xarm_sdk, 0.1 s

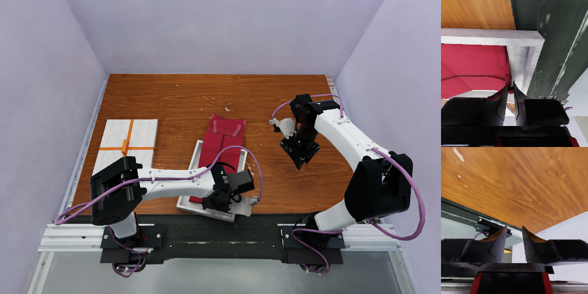R 231 -273 121, -1 0 -100, 62 -79 -1, 36. L 110 45 43, 3 -4 -100, -97 23 -4, 12. Camera -118 20 844, 49 -1 -87, 0 -100 2
right.set_servo_cartesian([230.7, -272.7, 120.6, -179.6, 0.8, 38.0])
right.set_gripper_position(355)
left.set_servo_cartesian([109.8, 44.6, 42.7, -177.6, -1.6, -103.2])
left.set_gripper_position(115)

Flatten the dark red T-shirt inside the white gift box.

right.set_servo_cartesian([230.5, -272.7, 120.7, -179.6, 0.8, 38.0])
right.set_gripper_position(353)
left.set_servo_cartesian([104.1, 53.5, 36.0, -180.3, 0.9, -102.7])
left.set_gripper_position(0)
